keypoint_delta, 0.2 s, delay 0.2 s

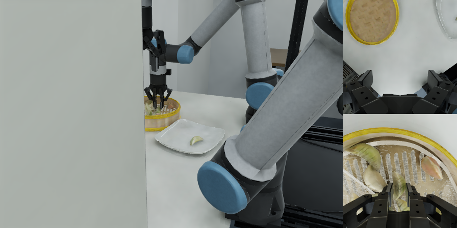R -57 497 1250, 0 100 0, 98 0 -21, 21. L -83 191 715, 0 100 -2, 86 1 51, 85. Camera 557, 0 40 92, 100 -1 0

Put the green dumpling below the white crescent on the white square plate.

R500500499521500496481500505 L500500500
